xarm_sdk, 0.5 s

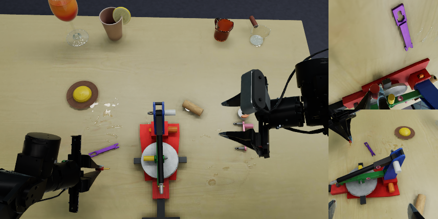R 377 -142 228, 12 86 -49, 98 -18 -8, 69. L 309 153 72, 30 -47 -83, 93 -3 36, 8. Camera 158 -11 746, 42 0 -91, -1 -100 0
right.set_servo_cartesian([376.7, -142.1, 228.3, -170.9, -60.1, 71.7])
right.set_gripper_position(666)
left.set_servo_cartesian([309.1, 153.4, 72.3, 156.8, 25.2, 77.8])
left.set_gripper_position(76)

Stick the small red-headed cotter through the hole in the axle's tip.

right.set_servo_cartesian([376.9, -142.1, 228.5, -171.0, -60.1, 71.8])
right.set_gripper_position(676)
left.set_servo_cartesian([332.2, 128.5, 97.7, 143.5, 15.8, 54.3])
left.set_gripper_position(0)
